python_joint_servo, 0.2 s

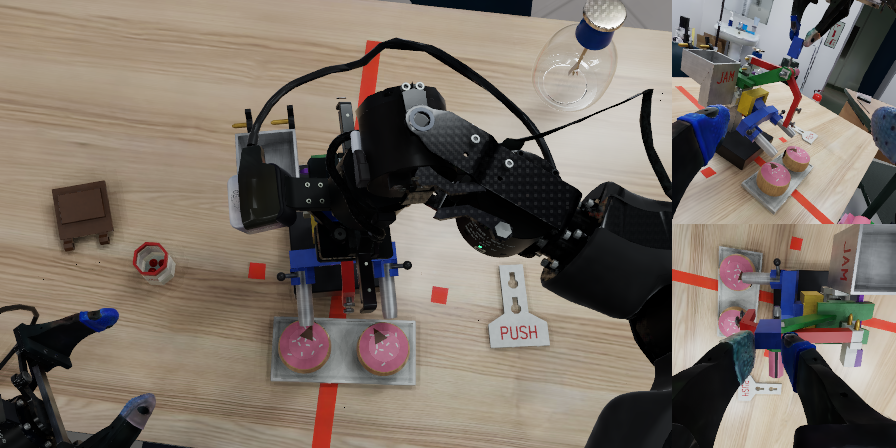R joints 77 25 -77 95 79 35 -83, 269 8 251, -2 26 -96, 97 22 4, 15. L joints 38 -55 21 82 -19 -36 -76, 148 168 214, 65 -73 21, -75 -57 33, 91. Camera 60 -25 895, 32 4 -95, 12 -99 0
right.servo_j([1.337, 0.438, -1.343, 1.665, 1.386, 0.614, -1.446])
right.gripper.move(0.015)
left.servo_j([0.657, -0.960, 0.371, 1.436, -0.326, -0.635, -1.330])
left.gripper.move(0.091)

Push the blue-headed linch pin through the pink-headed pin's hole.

right.servo_j([1.335, 0.449, -1.350, 1.665, 1.371, 0.609, -1.427])
right.gripper.move(0.000)
left.servo_j([0.634, -0.987, 0.430, 1.436, -0.361, -0.596, -1.349])
